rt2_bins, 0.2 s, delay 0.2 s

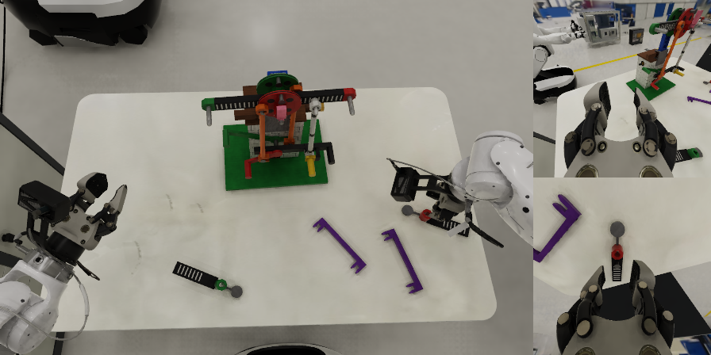R 444 -338 71, 3 1 -100, 92 -40 2, 41. L 459 307 261, 86 -51 -4, -51 -86 0, 40. Camera 186 53 897, 39 -2 -92, -6 -100 0

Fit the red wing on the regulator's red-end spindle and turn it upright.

0 128 128 127 128 128 128 172 128 128 128 128 128 128 173
